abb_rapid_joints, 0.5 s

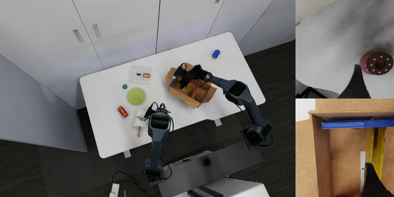R joints 27 140 -105 2 47 -14, 451 -60 112, 15 12 -98, 65 -76 0, 29. L joints -28 126 -51 7 18 -80, 267 167 42, -1 1 -100, 71 -70 -1, 54. Camera 48 321 1455, 26 -9 -96, -32 -95 0
T_ROB_R: MoveAbsJ [26.7,139.8,-104.7,1.9,46.5,-13.8], vmax, fine, tool0;
T_ROB_R: g_MoveTo 28.9;
T_ROB_L: MoveAbsJ [-28.4,126.1,-51.0,7.0,18.0,-79.8], vmax, fine, tool0;
T_ROB_L: g_MoveTo 54.3;

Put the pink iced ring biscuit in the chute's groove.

T_ROB_R: MoveAbsJ [26.6,139.7,-104.1,1.9,46.8,-13.9], vmax, fine, tool0;
T_ROB_R: g_MoveTo 29.6;
T_ROB_L: MoveAbsJ [-28.3,129.7,-51.6,8.3,14.7,-81.9], vmax, fine, tool0;
T_ROB_L: g_MoveTo 53.6;
